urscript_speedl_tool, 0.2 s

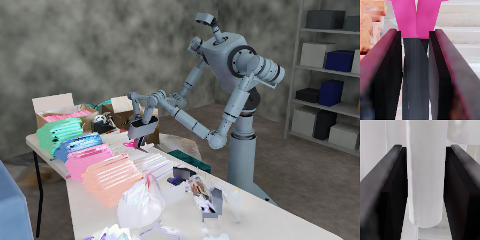R -246 838 1856, 13 98 -18, -60 22 77, 20. L -227 694 1515, -32 89 33, 72 0 69, 14. Base. Head 0 63. Camera 887, 0 34 94, 100 0 0

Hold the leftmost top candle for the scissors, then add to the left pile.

speedl(in_tool([-0.006, -0.006, -0.088, 0.01, -0.02, -0.02]), a=5) # right
rq_move(230) # right
speedl(in_tool([0.000, 0.000, 0.000, 0.00, 0.00, 0.00]), a=5) # left
rq_move(255) # left
set_base([0.000, 0.000, 0.00])
set_head([0.00, 0.00])
